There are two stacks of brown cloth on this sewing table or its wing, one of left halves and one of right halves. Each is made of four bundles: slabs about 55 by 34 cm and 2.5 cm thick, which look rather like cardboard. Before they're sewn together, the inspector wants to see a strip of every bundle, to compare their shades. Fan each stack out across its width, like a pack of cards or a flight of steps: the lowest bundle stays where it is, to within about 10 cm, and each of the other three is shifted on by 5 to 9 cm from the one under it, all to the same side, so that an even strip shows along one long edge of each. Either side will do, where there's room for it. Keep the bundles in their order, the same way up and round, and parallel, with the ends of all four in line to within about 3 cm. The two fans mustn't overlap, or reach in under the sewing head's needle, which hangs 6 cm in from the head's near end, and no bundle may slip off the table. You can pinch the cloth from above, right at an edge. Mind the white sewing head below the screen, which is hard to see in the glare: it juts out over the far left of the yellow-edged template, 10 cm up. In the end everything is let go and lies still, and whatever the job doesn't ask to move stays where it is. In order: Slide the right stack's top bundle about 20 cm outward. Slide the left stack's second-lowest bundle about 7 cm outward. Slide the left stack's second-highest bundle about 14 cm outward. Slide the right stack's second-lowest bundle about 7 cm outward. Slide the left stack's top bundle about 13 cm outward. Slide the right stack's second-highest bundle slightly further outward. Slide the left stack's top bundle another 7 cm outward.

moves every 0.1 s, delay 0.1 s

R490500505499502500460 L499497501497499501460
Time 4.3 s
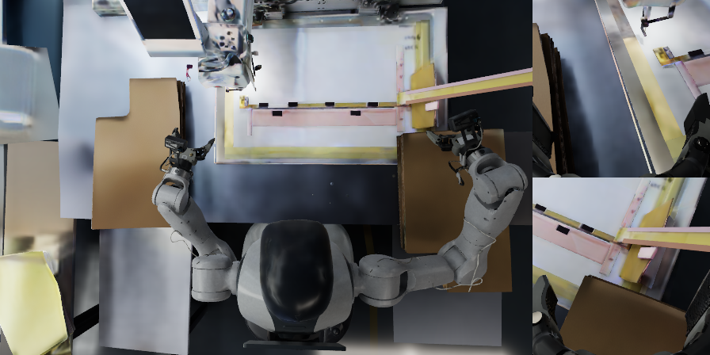C585 R609791296468559574590495543121e625801192 L410814301521527594598500478121e425842182

R480499511497504500460 L497494502494497502460
R466503517498506498460e512462495 L497487505493494504460
R459506520500509497460e513449493 L497485507492492506460
R456521516503511492460 L501485509494490509460e479494516
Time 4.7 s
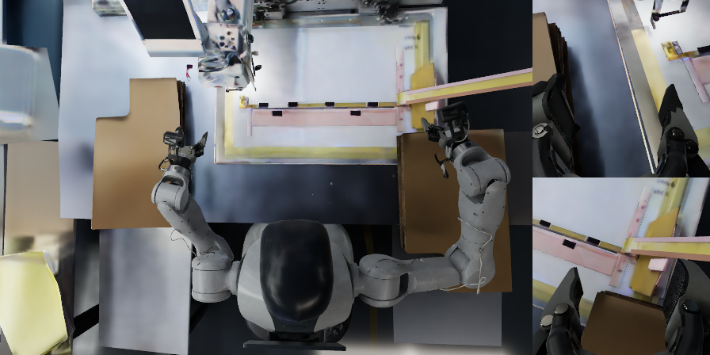C585 R598791302473559576594498535070e627794192 L408813303513538592599502485070e422842186

R457528514507512489460 L502487510495488510460e479493513
R456534510511506489460 L506494508496489511460
R457537508515501489468 L507495507498488512468
R467548499516500491485 L508499504499488512485
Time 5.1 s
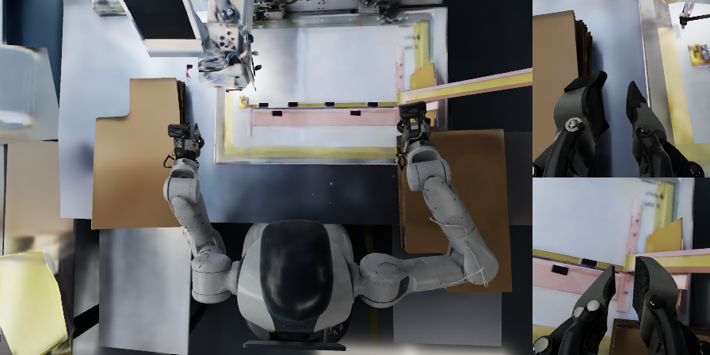C585 R583801309495549587596479518008e627791194 L407809306489545589599516504008e416840192

R469555492516497495500 L509501503500489511500e498499503
R479553476515500500500 L509505499501488511500e501501498
R485548463514504505500 L507506497502488512500
R488542450511505505500 L508509493503489511500
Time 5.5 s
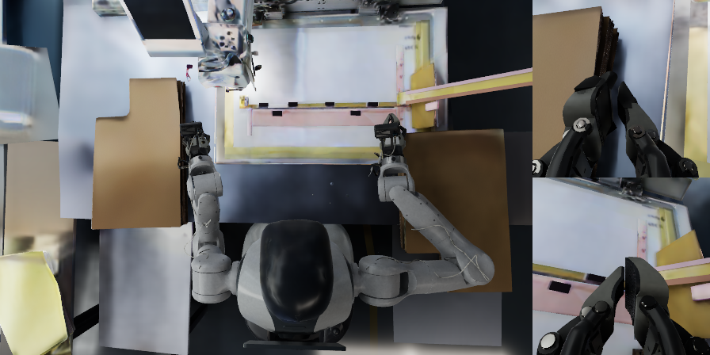C585 R574817306498522597596472508000e626796187 L408809306464540584592532524000e417840193

R489537442508505506500e495515464 L506512491504489510500
R494532439507506506500e489524454 L504517487505489509500e524508474
R501531438506509508500 L501519484506489509500e527507469
R503528439505512509500 L497525479507490507500
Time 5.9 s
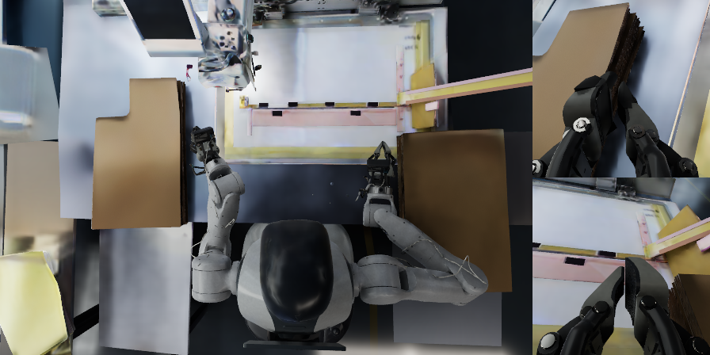C585 R571828285506505600598478496000e623802172 L409812301444525579580542543000e422842185

R504524440506514509500e454532423 L494527477508491506500
R503522446504514511500 L491527477507494503500
R500515454503513509500 L490525480507496501500
R499508468502509506500e459507457 L490518485505497500500
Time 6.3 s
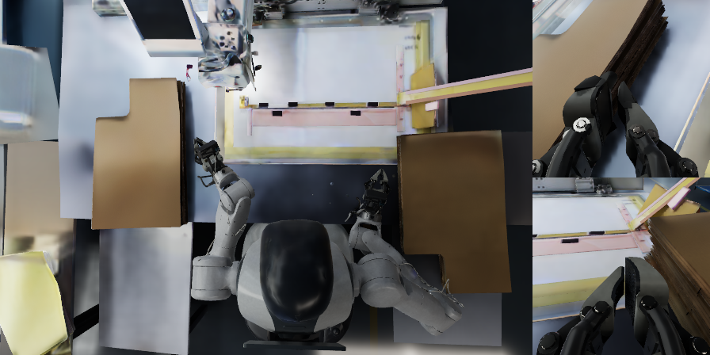C585 R571834263522496597597491477000e609812148 L406820292434511574571539558000e425842171

R500508477501507505500e462503464 L493514490502499499500
R503505488501505503500 L496506495
R502503496 L498502498
hold
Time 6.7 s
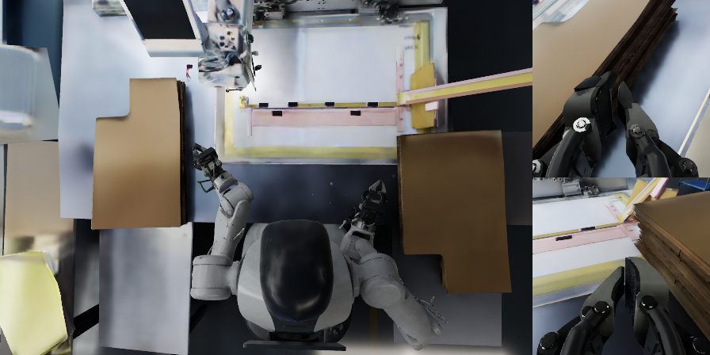C585 R570836256530495595595497470000e597814136 L404824288433509573571537560000e424840165

hold
hold
hold
hold
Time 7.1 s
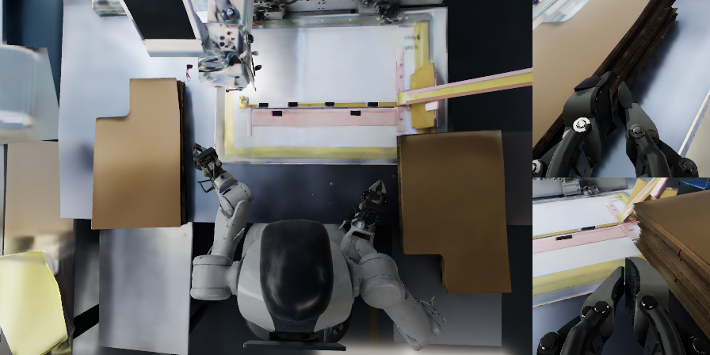C585 R570836256530495595595497470000e596814135 L403824288433509573571537560000e423840164

hold
R505503492499502500500 L495506497503501497500
R509506484498504500500 L491512494505501493500
R514508478497506500500e476484472 L485518491506501490500
R518509476497507500500e467482468 L483519490508502488500e504492474
R523509478497509500500 L480516491507502489500e513493474
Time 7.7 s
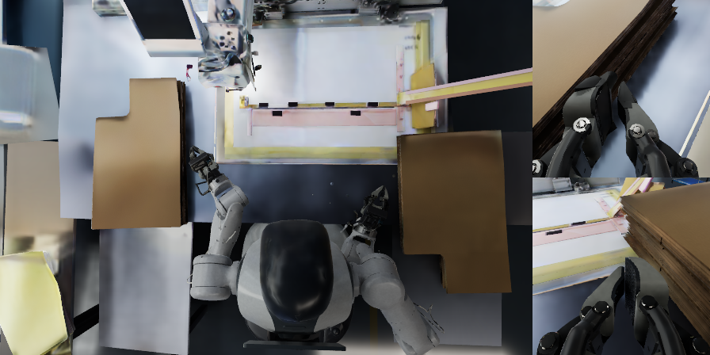C585 R574838250535496594594496465000e592810129 L399829286436510576576522561000e420838159

R523507483498507500500 L478516491506500489500
R521505492499503500500e481489486 L478509494503500495500
R519504497e481492488 L479506496
R524501498 L478501498e503499497
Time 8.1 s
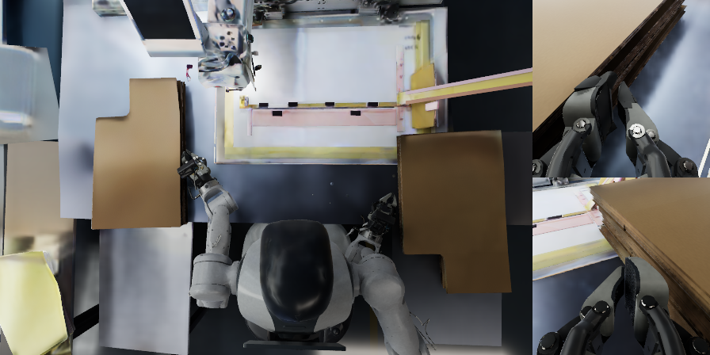C585 R582840245541498591591496459000e584804122 L391834283439512578579509561000e422835152

R525499500 L476499499e503500498
R528498501 L468499497
R532499501e500493497 L462500495500497501500
R535501500e499495497 L461500495500497502500
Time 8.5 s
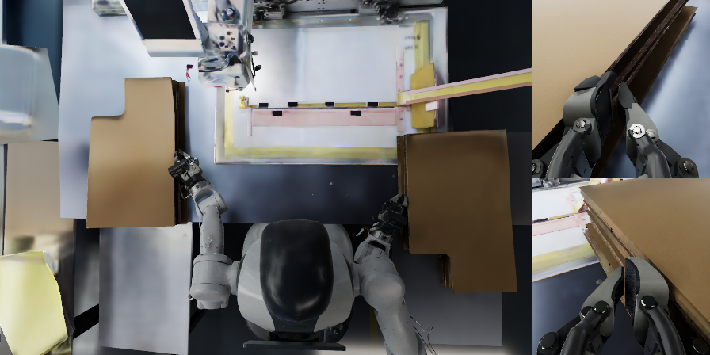C585 R591840245541499591591497459000e584801120 L383834284441513580581508559000e422835151

R535501499499502498500 L462500495500497502500
R527501499 L469500496500497501500
R520501499 L475500496
R508490499 L487490497
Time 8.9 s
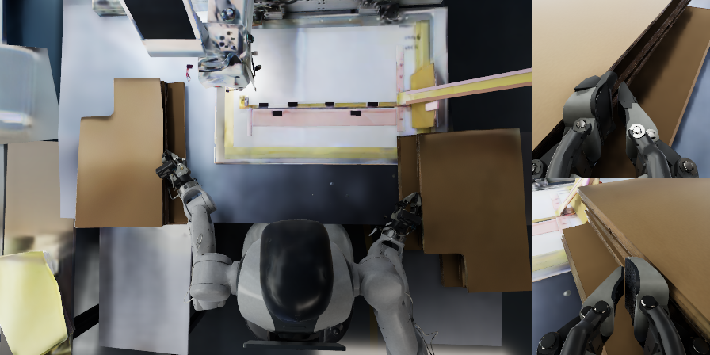C585 R602840245541498591591496459000e584799120 L373834283440512579580508559000e418834151

R500479499 L496480497
R506481500 L491480498
R514492501 L484490500
R524499500e495501498 L473496498
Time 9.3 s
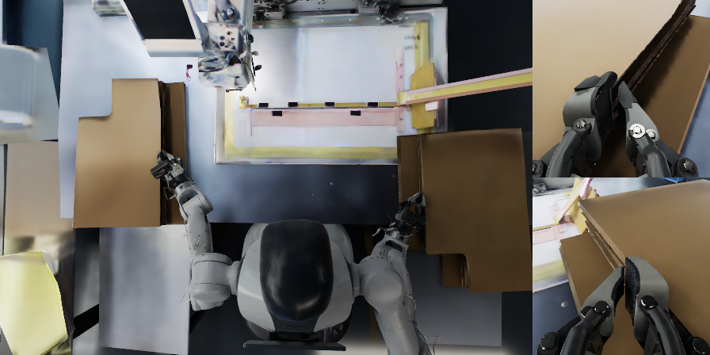C585 R604835245542499591591496458000e584796119 L370829283439513578579509560000e416833152

R531499500e494503499 L466498497
R535500499 L464499497
R533500500 L465499497
R525501501 L472498497
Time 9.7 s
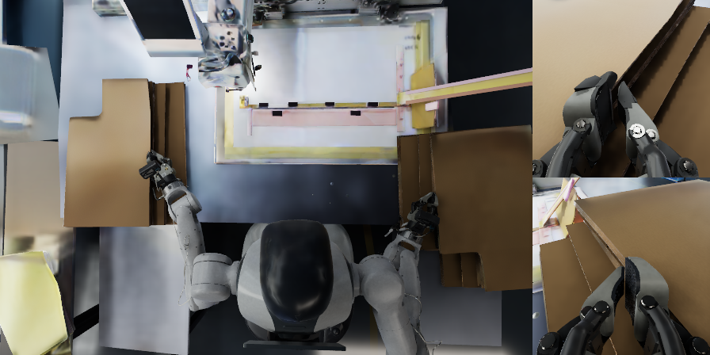C585 R615835246541499591591496459000e583796118 L359829283440513579580508560000e413833152

R519500501 L478499496
R508489500e492501497 L489489497
R500478499e486497493 L497478497
R505480500 L491480498
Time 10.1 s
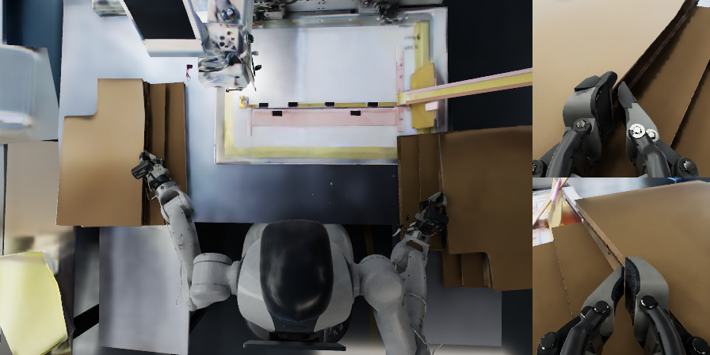C585 R620833246542499591591495458000e583796119 L354827282439513578579509560000e411832153

R513492501 L485490499e498501504
R523498501 L475498498e497501505
R530499501e501510504 L469498498
R531500501e501512504 L467499498
